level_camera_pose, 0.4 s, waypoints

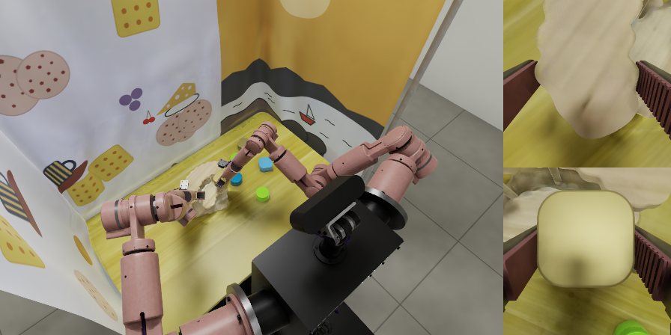R -117 1093 705, -39 90 19, 45 0 89, 58. L -241 1117 649, 1 84 54, 100 0 -2, 72. Camera 1226, 0 82 57, 100 0 0
R471773426461590519545500589058 L440779412501584554600500498072

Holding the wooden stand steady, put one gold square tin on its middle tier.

R470783427461590521546499589052 L440779412501584554600500499058
